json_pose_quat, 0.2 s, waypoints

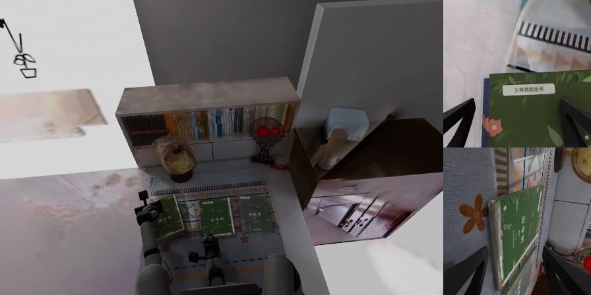R 367 32 61, 88 9 -46, 46 4 89, 58. L 576 355 61, 65 14 -75, 26 -96 4, 90. Camera -113 -13 1204, 70 -4 -71, -8 -100 -3
{"right": {"position": [0.367, 0.032, 0.061], "rotation": [0.346, 0.577, 0.631, 0.386], "gripper": 0.058}, "left": {"position": [0.576, 0.355, 0.061], "rotation": [0.028, -0.926, -0.131, -0.353], "gripper": 0.090}}

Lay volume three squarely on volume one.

{"right": {"position": [0.365, 0.062, 0.062], "rotation": [0.342, 0.561, 0.638, 0.403], "gripper": 0.053}, "left": {"position": [0.570, 0.346, 0.055], "rotation": [0.029, -0.925, -0.128, -0.356], "gripper": 0.089}}
